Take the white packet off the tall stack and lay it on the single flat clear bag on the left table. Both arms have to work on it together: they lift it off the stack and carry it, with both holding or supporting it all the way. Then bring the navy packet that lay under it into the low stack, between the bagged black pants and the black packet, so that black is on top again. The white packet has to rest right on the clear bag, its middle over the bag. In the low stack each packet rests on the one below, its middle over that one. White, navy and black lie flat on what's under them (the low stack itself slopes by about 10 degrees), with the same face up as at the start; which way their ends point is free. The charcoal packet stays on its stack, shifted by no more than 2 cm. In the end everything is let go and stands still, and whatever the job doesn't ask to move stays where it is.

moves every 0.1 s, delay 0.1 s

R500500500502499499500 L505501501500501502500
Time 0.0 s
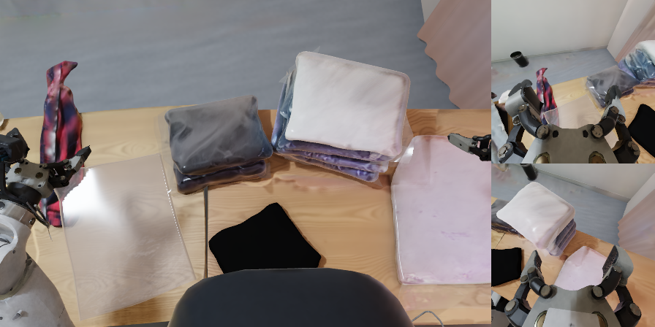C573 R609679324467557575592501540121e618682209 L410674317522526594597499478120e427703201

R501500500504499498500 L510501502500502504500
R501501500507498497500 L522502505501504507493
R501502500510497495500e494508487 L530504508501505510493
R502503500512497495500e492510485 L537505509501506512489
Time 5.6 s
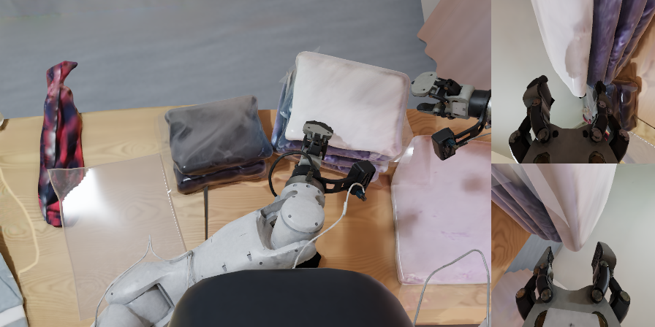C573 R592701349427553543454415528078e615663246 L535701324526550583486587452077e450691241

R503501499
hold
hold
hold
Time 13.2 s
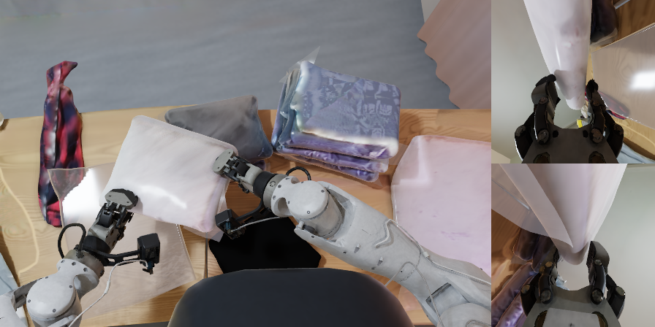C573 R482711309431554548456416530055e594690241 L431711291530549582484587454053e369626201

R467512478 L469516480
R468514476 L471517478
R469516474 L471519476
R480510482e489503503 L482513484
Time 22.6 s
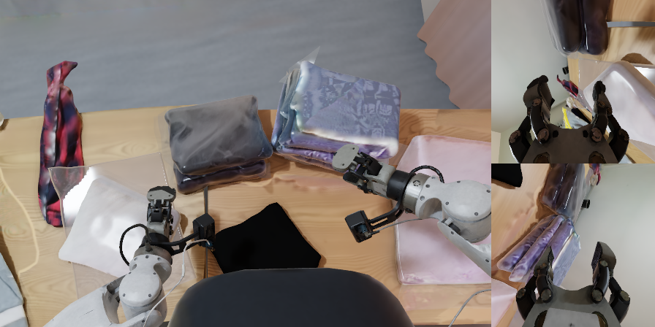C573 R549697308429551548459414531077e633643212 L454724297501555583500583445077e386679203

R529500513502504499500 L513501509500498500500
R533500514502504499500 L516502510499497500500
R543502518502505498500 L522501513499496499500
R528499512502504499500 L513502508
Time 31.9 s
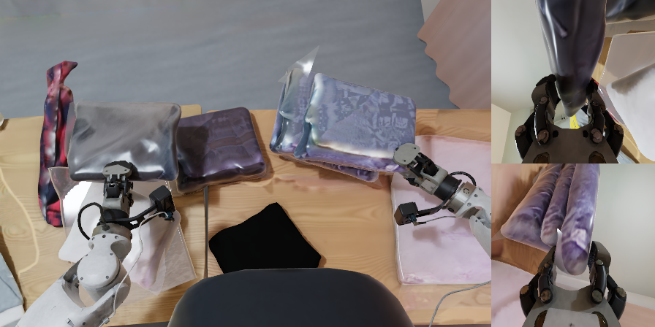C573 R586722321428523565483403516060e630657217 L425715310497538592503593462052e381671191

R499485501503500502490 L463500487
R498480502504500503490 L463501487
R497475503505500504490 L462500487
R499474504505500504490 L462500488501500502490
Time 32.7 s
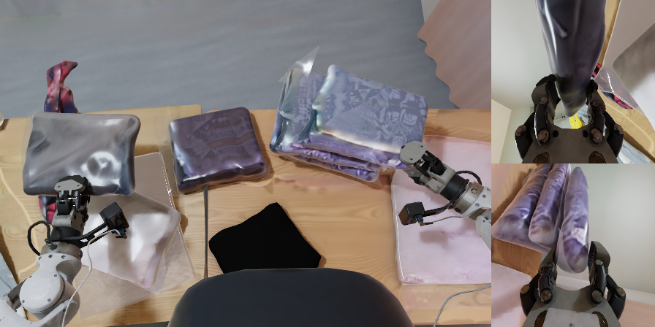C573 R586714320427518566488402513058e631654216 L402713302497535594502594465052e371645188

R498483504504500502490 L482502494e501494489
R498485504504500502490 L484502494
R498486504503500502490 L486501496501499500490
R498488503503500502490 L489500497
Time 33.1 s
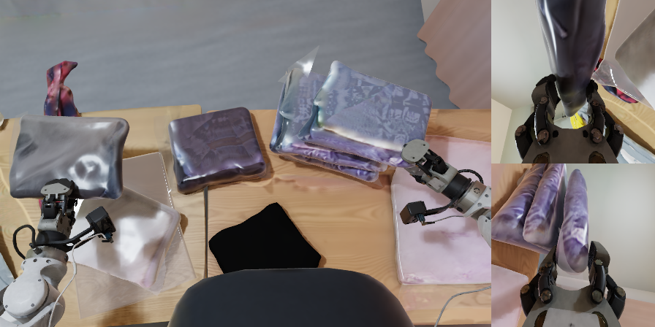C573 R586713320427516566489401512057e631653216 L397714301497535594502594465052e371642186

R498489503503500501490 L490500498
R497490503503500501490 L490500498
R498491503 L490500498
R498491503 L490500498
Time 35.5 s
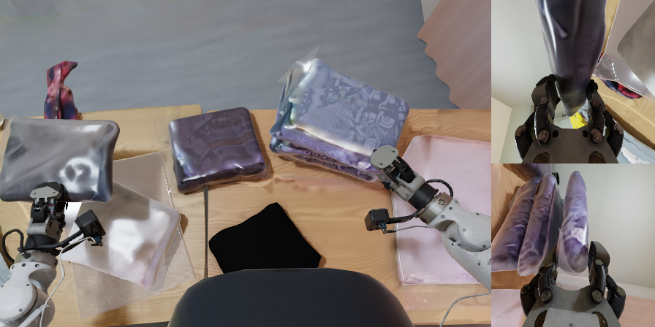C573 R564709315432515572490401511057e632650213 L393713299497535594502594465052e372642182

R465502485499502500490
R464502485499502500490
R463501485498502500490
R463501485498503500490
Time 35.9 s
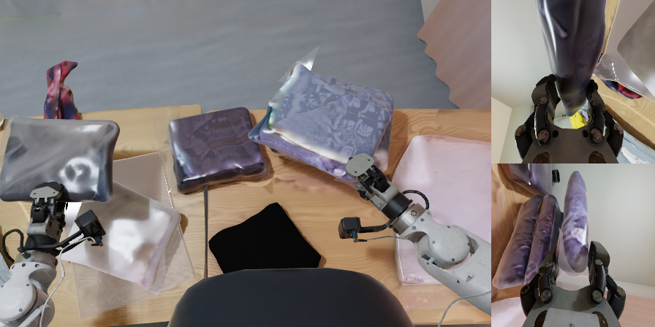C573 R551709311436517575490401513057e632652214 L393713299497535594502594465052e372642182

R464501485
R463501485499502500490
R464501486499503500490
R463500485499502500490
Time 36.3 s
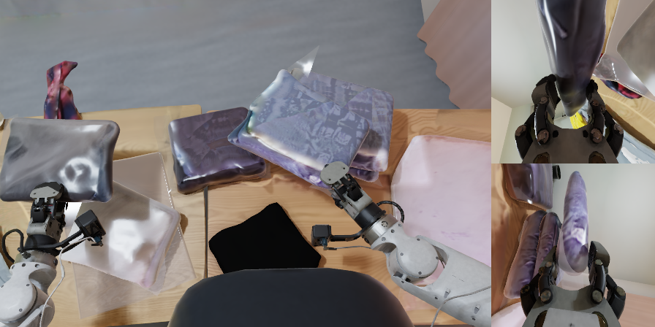C573 R537709307441518578490402514057e629659216 L393713299497535594502594465052e372642182

R463501485499502500490
R462500485499502500490e486532501
R462500484499502500490e484533500
R464499486499503501490
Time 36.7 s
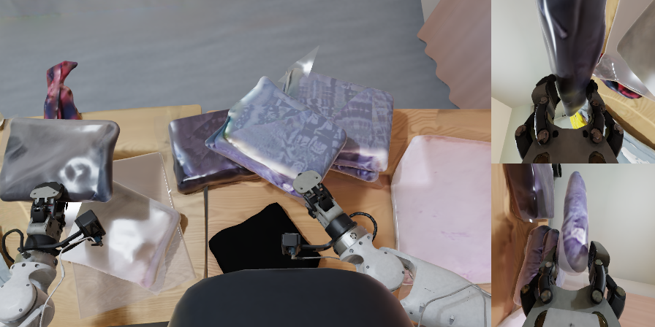C573 R523709302444519581489402516057e624670218 L393713299497535594502594465052e372642182

R464499486499502501490
R463499485499502501490
R463500487500503500490
R461502489499503500490
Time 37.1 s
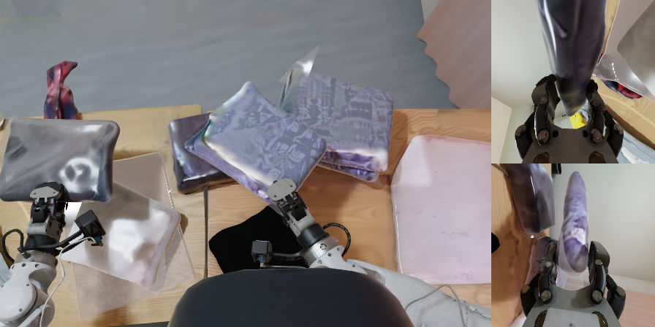C573 R510709298449520584490402517057e615683219 L393713299497535594502594465052e372642182

R466504491499503500490
R468508499499504500490
R467513506499505499490
R470512507499505499490
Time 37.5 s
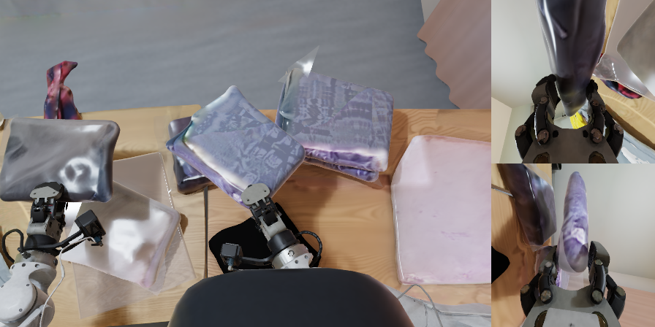C573 R495713299455522587492402520057e599695222 L393713299497535594502594465052e372642182

R472512509500505499490
R471515512500506498490
R472516513499505498490
R473518512499505499490
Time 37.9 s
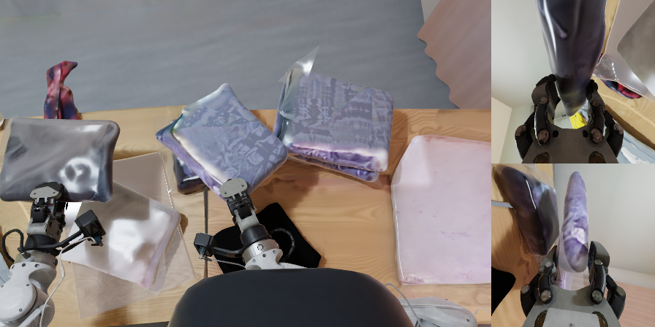C573 R485718304463524590493403522057e584702225 L393713299497535594502594465052e372642182

R475522512499506499490e461511499
R480518508500504499490
R489519503
R495521501
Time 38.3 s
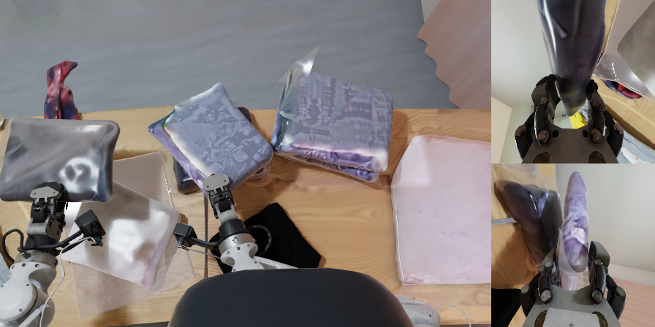C573 R479725308468524592494403523057e574705225 L393713299497535594502594465052e372642182

R496522499500500498490
R495516498
R496512498
R498511498
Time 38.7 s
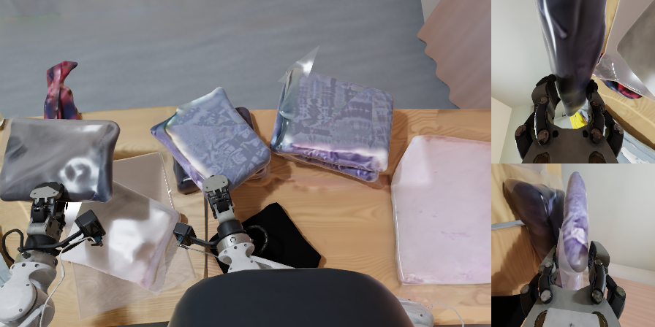C573 R478732308469524592493403524057e572705225 L393713299497535594502594465052e372642182

R498510498
R498508497
R497507497
R497506497
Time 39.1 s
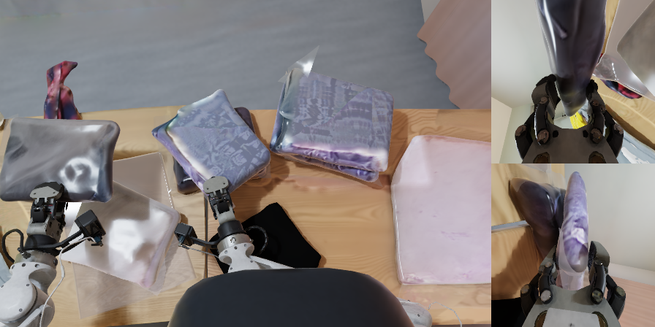C573 R478735308469525592493403524057e571705225 L393713299497535594502594465052e372642182

R498506497
R498506497
R498504497
R497502497
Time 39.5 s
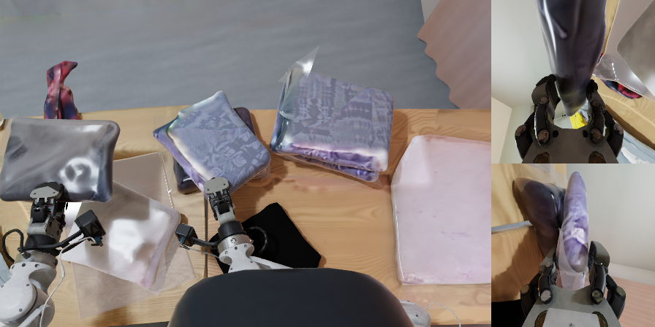C573 R479737308469524592493403523057e571705225 L393713299497535594502594465052e372642182

R497501497
R497501497
R498501497
R498501497
R498501498
R499501499
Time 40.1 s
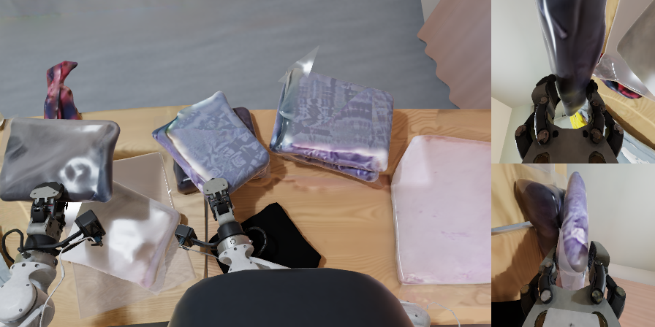C573 R478737308469524592493403523057e571706224 L393713299497535594502594465052e372642182

hold
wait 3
R500501499500500500514
R500501499500500500512
R500500500499500500510
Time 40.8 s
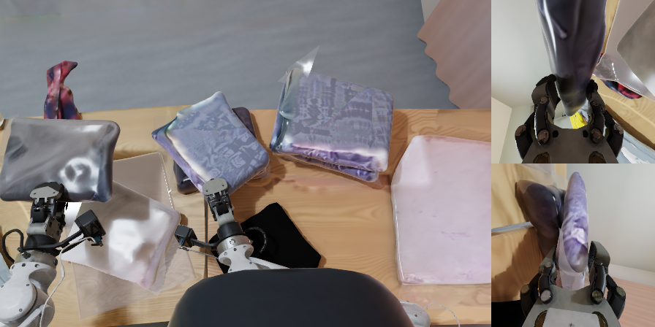C573 R478737308468524592492403523067e571706224 L393713299497535594502594465052e372642182

hold
hold
hold
hold
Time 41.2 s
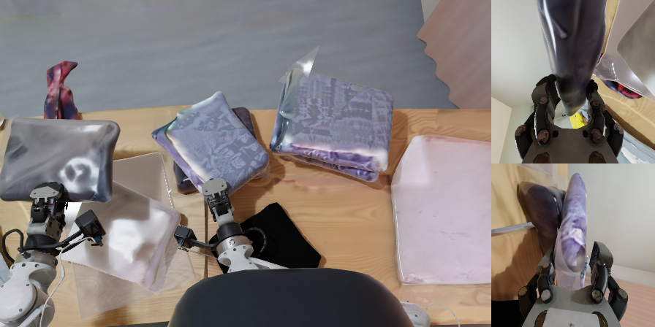C573 R478737307468525591492403524068e570706224 L393713299497535594502594465052e372642182

R501500499500501500518
R502500497500501500518
R506498484500500500511
R510497472
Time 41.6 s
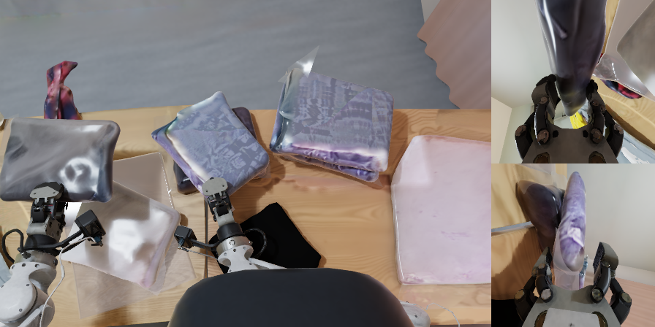C573 R479735306469524592493403523085e572706223 L393713299497535594502594465052e372642182

R512490470497499498500
R511480475494498498500
R511461487492497498500
R512451496489497496500
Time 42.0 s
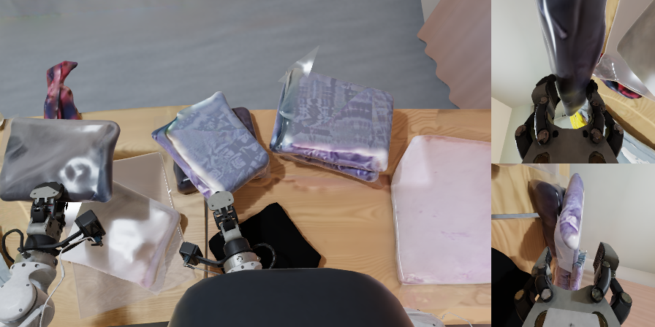C573 R483729296468533589488406531085e578705220 L393713299497535594502594465052e372642182

R515446503490498497500
R517448505492499498500
R525467509495500498500
R530480512498501500500
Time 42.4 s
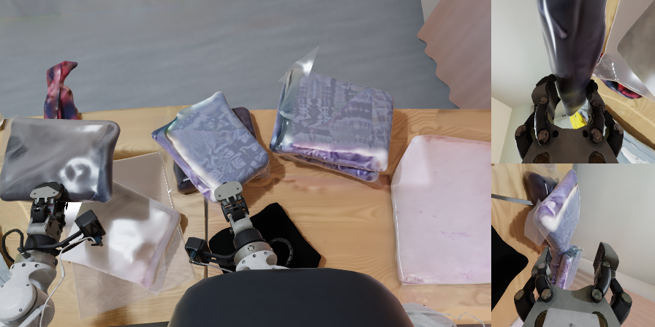C573 R490710297467545583484411542085e583703221 L393713299497535594502594465052e372642182

R533491512498502499500
R533492511
R534493512499501499500
R535495513499502498500
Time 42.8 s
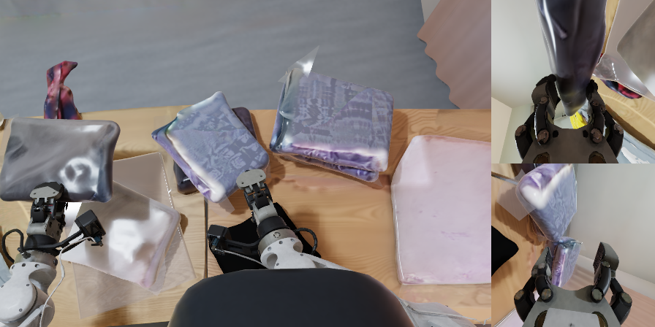C573 R503706302469547582484412544085e592700221 L393713299497535594502594465052e372642182

R535494513498502499500
R535494512
R536493512499502499500
R536494512
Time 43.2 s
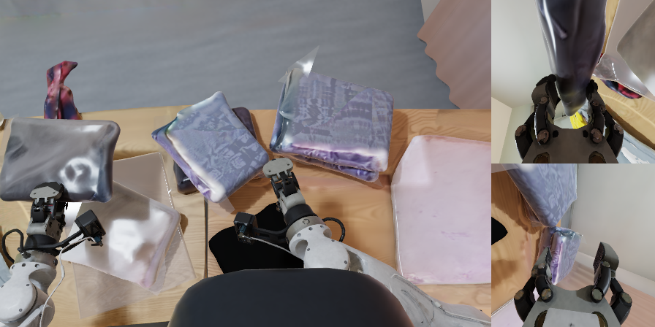C573 R517704307471549582485413547085e602694220 L393713299497535594502594465052e372642182

R535494513499502499500e528478500
R536494513499502498500e528476500
R534493513499502498500
R530494511
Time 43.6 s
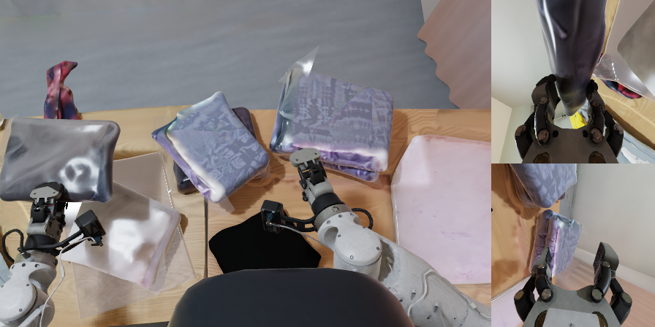C573 R532701312473551582485414549085e613686219 L393713299497535594502594465052e372642182

R525496509
R521497507499501499500
R517498505
R510500503
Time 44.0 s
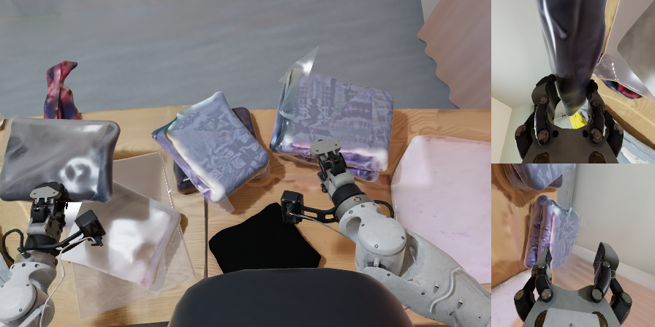C573 R539699314474552582485414549085e618681217 L393713299497535594502594465052e372642182

R508501502
R508501502
R510501503
R509501503499501499500
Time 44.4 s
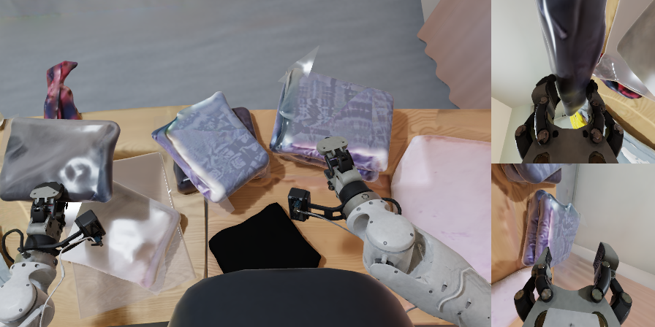C573 R541698315474552582485414549085e620678217 L393713299497535594502594465052e372642182

R508501503
R508501503
R508501502
R506502501
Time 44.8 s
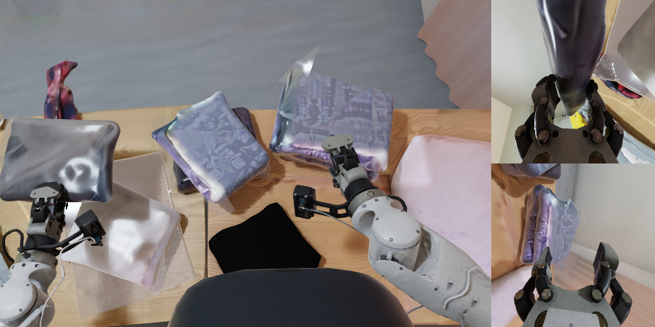C573 R544698316475552582484415550085e621677216 L393713299497535594502594465052e372642182

R503502500
R501502500
R501502500
R501502500
R501502500
R501502500
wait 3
L505500503500503500490
L511500505499505500490
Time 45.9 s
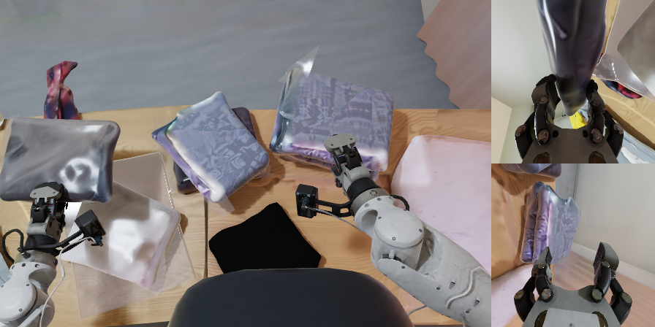C573 R545698316475552581485415550085e621676216 L393713300498535594501594465052e372642183

L523500509499510499490
L532500512498513498490
L523499510499509499490
L522499510499509500490
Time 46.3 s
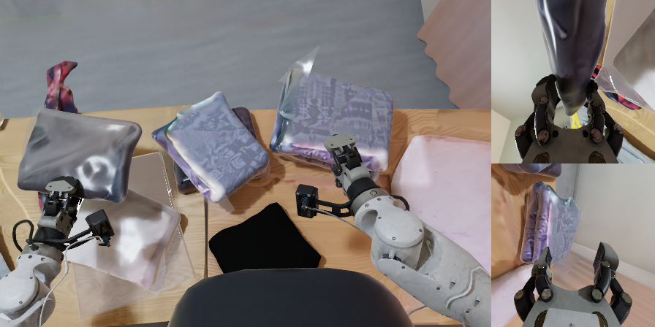C573 R545698316475552581484415550085e621676216 L403713303511536593498593464052e370638191

L529501511498512499490
L528499511499512499490
L527499511499512500490e503526490
L532504511497514500490e507559462
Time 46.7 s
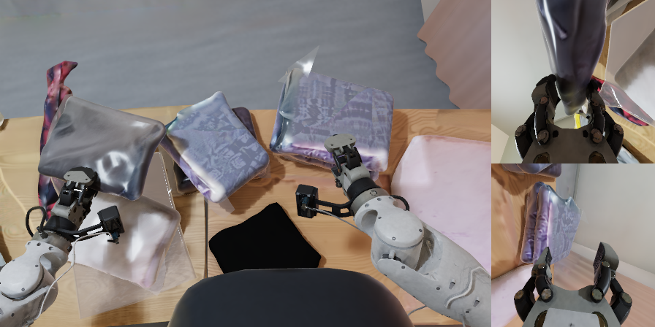C573 R545698316475552581484415550085e621676216 L414712308525537590494593463051e369631204

L529504509497513499490e508569451
L533502513498515499490e511579452
L537501514498516498490e514588454
L528501511498511498490e516591448
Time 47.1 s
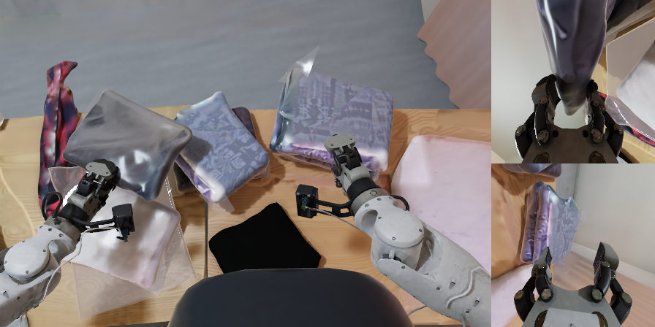C573 R545698316475552581484415550085e621676216 L427713312543539581488592462051e370633211

L524501511498510499490e518601443
L529501512498513499490e522612444
L527499511499511499490e522616440
L526499512499510499490e525626438
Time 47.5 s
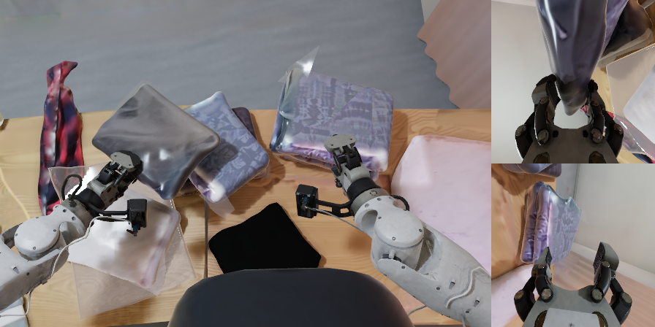C573 R545698316475552581484415550085e621676216 L438713316556540573484591462051e372634220

L530501513498512499490e528635441
L526500511499511499490e528637437
L523505512499508499490e531646434
L524510513499507500490e534653434
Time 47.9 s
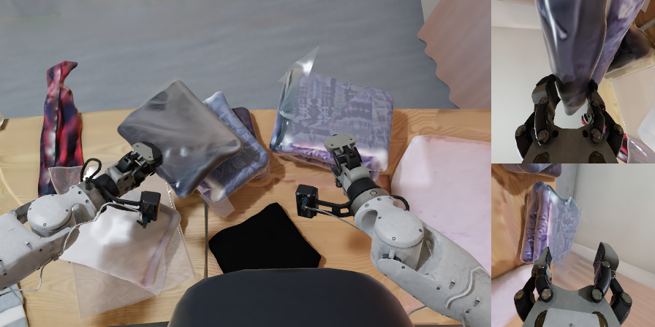C573 R545698316475552581484415550085e621676216 L449714320566540563480591463051e375635230

L521509509499506500490e532654426
L513512507e530658416
L509514507e529662411
L510515505e529664406
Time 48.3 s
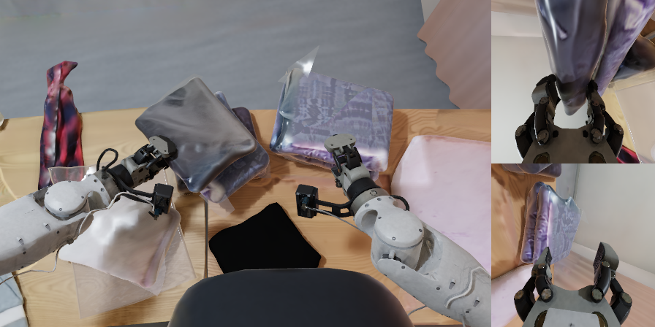C573 R545698316475552581484415550085e621676216 L456718324570541559478591463051e380636239

L508512503e526665400
L503508502e522664393
L502507501e520665389
L501507502e519667388
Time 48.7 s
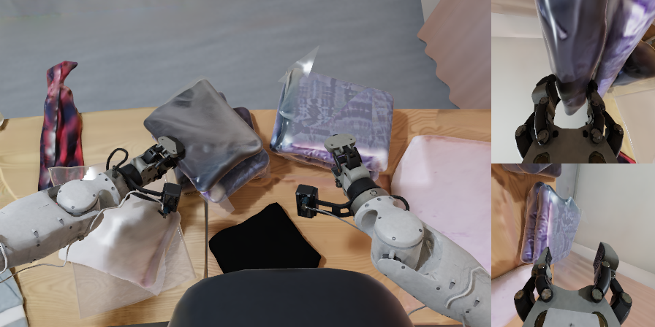C573 R545698316475552581484415550085e621676216 L459722325570541559478590463051e383637244

L502508501e519668386
L501508501e518668384
L501508501e517669382
L500507501e515669379
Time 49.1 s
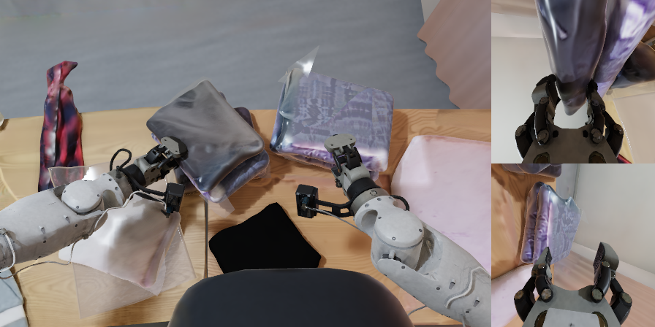C573 R545698316475552581484415550085e621676216 L460724325570541559478590463051e385637246

L499506500e514669376
L498504500e512669374
L498502500e511669373
Le510669372
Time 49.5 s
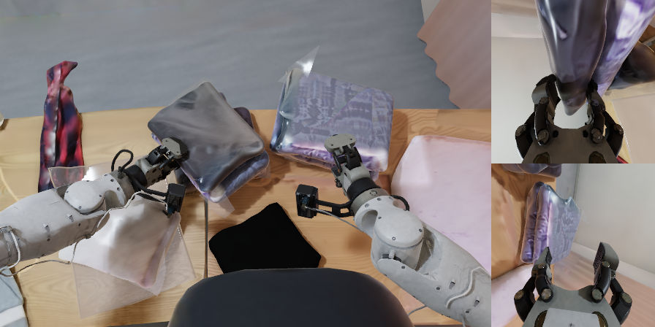C573 R545698316475552581484415550085e621676216 L460726325570541559478590463051e387637247

Le510669372
Le510669372
L499499500
L499498500
L497493498500500500515e503487504
L495489496500500500515e502481504
L487483488500501501517
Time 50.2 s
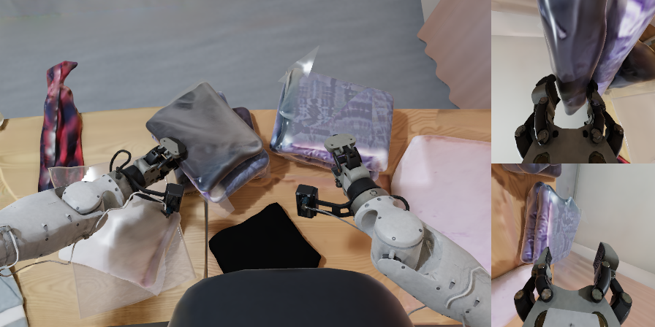C573 R545698316475552581484415550085e621676216 L459723325570540560479591464063e385633246

L478480480500501500506
L471473476
L471469475e478473461
L478472481e484478466
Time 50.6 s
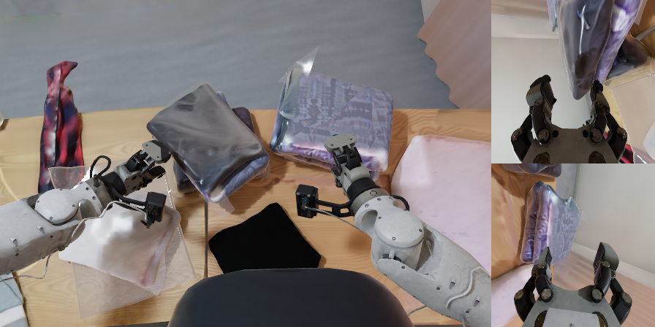C573 R545698316475552581484415550085e621676216 L449712316570540559479591464068e379626237

L484479486
L491490492
L496498497
L499502498
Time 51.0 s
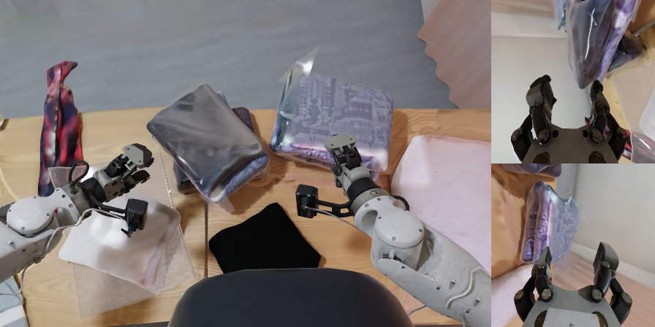C573 R545698316475552581484415550085e621676216 L445706313570539559479591465068e375622228

L499503497
L499503497
L500503498
L500502499
hold
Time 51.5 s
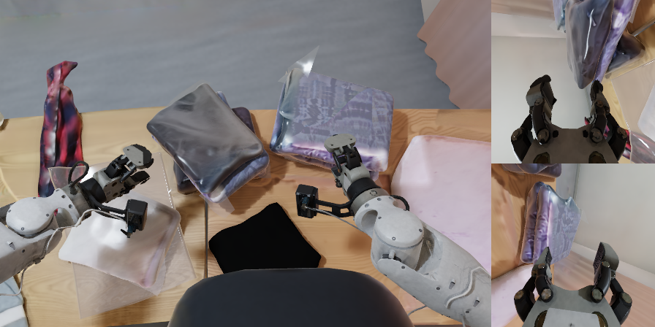C573 R545698316475552581484415550085e621676216 L445707313570540559479591464068e375622228

hold
hold
hold
hold
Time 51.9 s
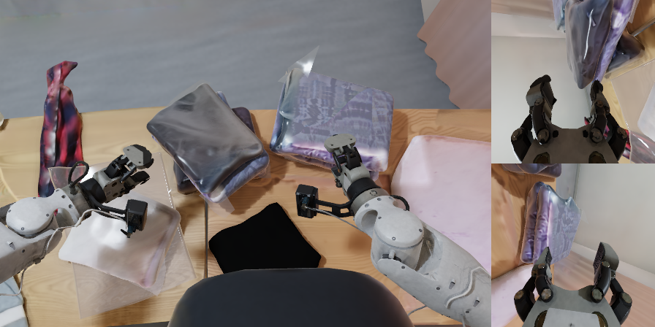C573 R545698316475553581484415550085e621676216 L445707313570540559478591464068e375622228

hold
hold
hold
hold
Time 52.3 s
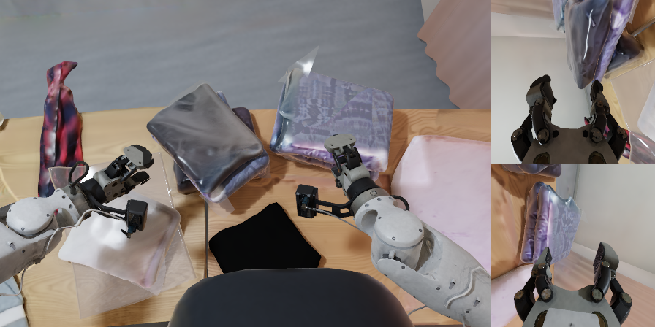C573 R545698316475553581484415550085e621676216 L445707313570540559478591464068e375622228

hold
hold
hold
hold
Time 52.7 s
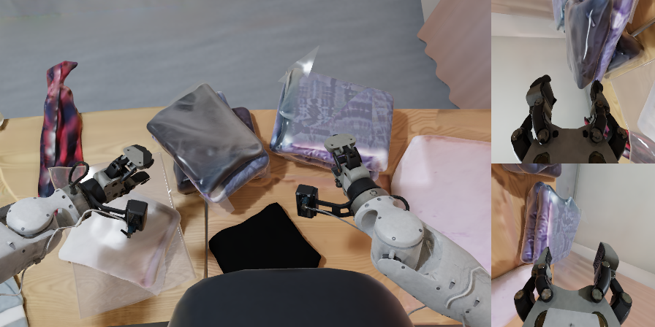C573 R545698316475553581484415550085e621676216 L445707313570540559478591464068e375622228

done
